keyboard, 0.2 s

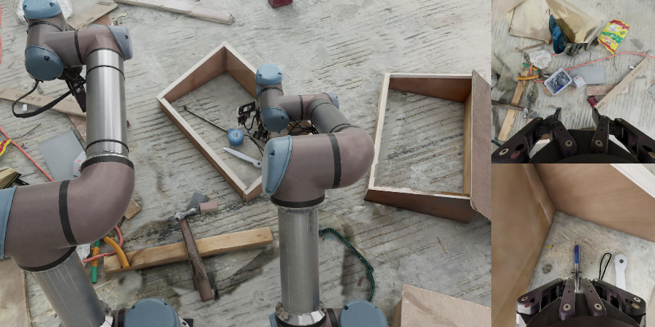R 68 1288 961, 0 100 0, -55 0 -84, 8. L -447 969 856, 0 100 0, -51 0 86, 69. Camera 1305, 0 83 56, 100 0 0

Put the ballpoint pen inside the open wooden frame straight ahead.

R> z14
